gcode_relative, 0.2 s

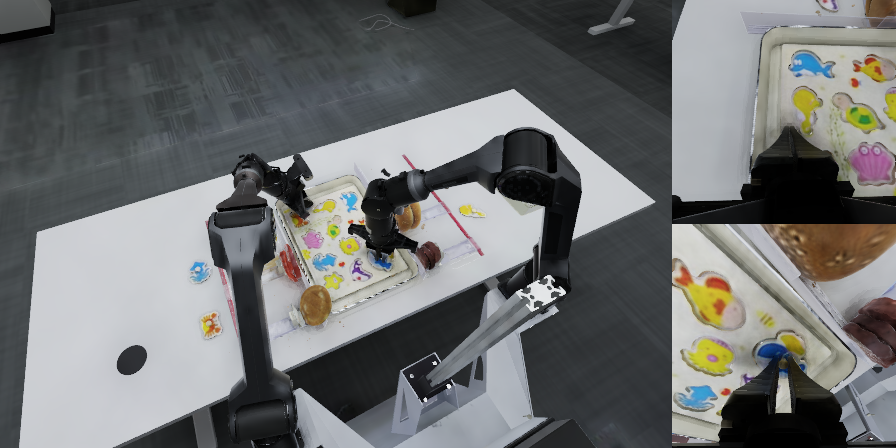R 225 -58 28, -13 -2 -99, -75 -65 11, 10. L 461 40 21, 1 -55 -83, -100 -3 1, 0. Camera -97 217 748, 52 -24 -82, -43 -90 0

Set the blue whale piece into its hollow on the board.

T1 G91 G1 X0.5 Y0.2 Z0.3 A0.0 B0.0 C0.0 S0.0
T2 G91 G1 X0.0 Y0.0 Z0.6
